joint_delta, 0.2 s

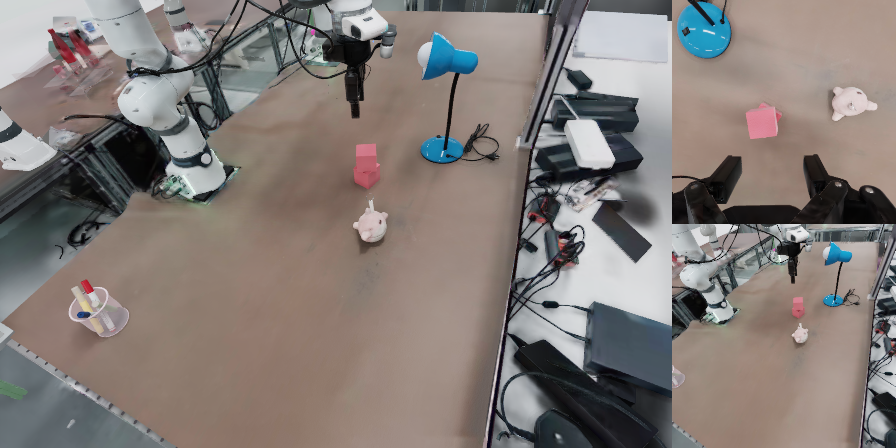R joints 11 1 5 -115 -1 116 3, 536 145 278, 0 -2 -100, 25 -97 2, 64. Camera 872 -603 745, -35 57 -74, 90 41 -12

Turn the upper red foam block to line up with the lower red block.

R512560513463501596464500
